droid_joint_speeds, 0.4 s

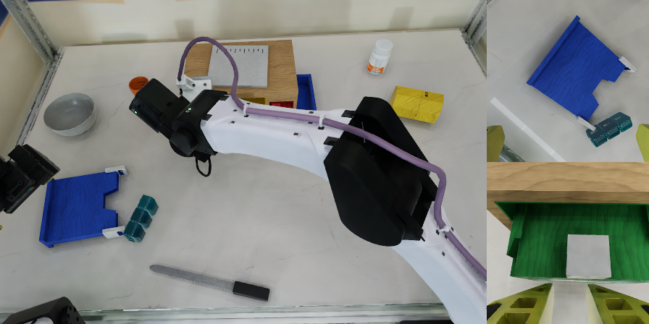R joints 56 140 118 -39 35 46, 402 121 72, 70 2 -72, 2 -100 -1, 21. L joints 19 51 54 -68 -1 -31, 188 367 180, 39 15 -91, 72 -66 20, 92. Camera -41 14 619, 54 4 -84, -1 -100 -5

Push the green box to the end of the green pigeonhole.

[0.00, 0.00, 0.00, 0.00, 0.00, 0.00, 0.78, 0.00, 0.00, 0.00, 0.00, 0.00, 0.00, 0.00]
